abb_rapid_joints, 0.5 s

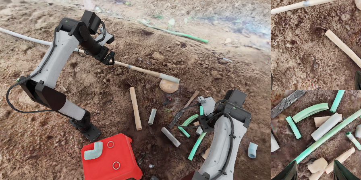R joints 3 84 79 -66 -5 -48, 321 -236 561, 32 10 -94, 75 -64 18, 45. L joints 13 77 96 -84 7 10, 272 308 669, 44 -2 -90, 2 -100 3, 98. Camera -76 -145 1186, 45 35 -82, 61 -80 0
T_ROB_R: MoveAbsJ [2.6,84.1,78.9,-65.7,-5.1,-47.9], vmax, fine, tool0;
T_ROB_R: g_MoveTo 44.9;
T_ROB_L: MoveAbsJ [13.4,76.9,96.3,-84.1,6.7,10.2], vmax, fine, tool0;
T_ROB_L: g_MoveTo 98.2;

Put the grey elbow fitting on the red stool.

T_ROB_R: MoveAbsJ [-11.6,111.6,95.8,-55.1,-6.6,-67.9], vmax, fine, tool0;
T_ROB_R: g_MoveTo 44.2;
